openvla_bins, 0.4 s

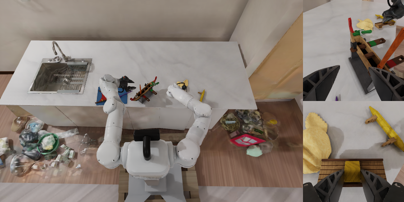R 283 -47 1494, 46 13 88, 64 64 -43, 24. L -149 -132 1435, 76 4 65, 35 82 -46, 49. Camera 1351, -2 -48 -88

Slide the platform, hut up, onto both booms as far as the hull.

97 133 119 116 91 86 0 128 128 128 128 128 128 168
